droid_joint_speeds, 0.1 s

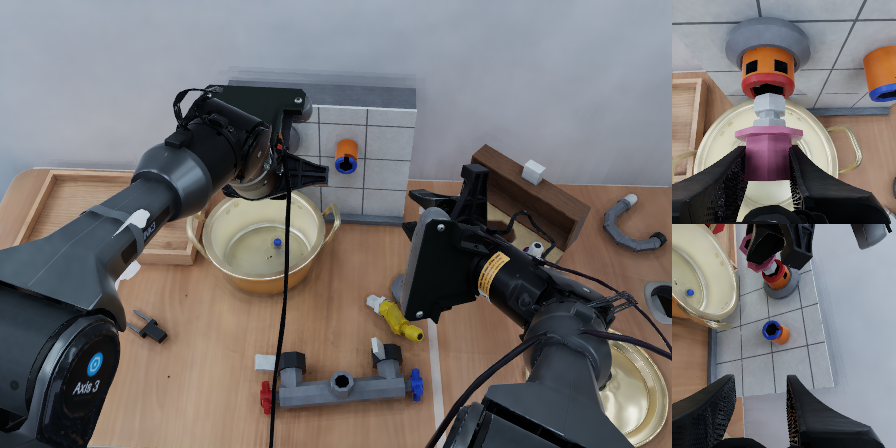R joints -30 72 -27 -85 -55 -16, 314 -104 193, 79 54 -30, 42 -12 90, 35. L joints -19 86 -63 13 40 -24, 375 79 167, 56 -1 -83, -1 -100 0, 29. Camera -133 -41 702, 64 4 -77, 6 -100 0

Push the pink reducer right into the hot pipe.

[0.00, 0.00, 0.00, 0.00, 0.00, 0.00, 0.61, 0.03, 0.14, -0.14, -0.03, 0.00, 0.05, 1.00]
